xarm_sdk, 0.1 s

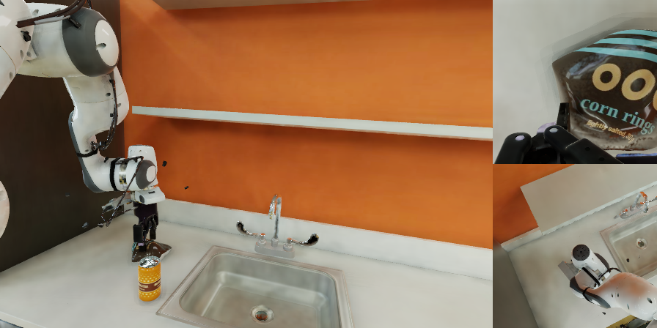R 595 150 43, 1 -5 -100, 97 25 -1, 80. Camera -82 -369 493, 95 26 -18, 27 -96 6
arm.set_servo_cartesian([594.9, 149.5, 42.5, -179.6, 3.1, 104.8])
arm.set_gripper_position(788)

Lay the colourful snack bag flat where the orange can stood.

arm.set_servo_cartesian([597.0, 149.9, 39.9, -179.7, 3.1, 105.0])
arm.set_gripper_position(781)
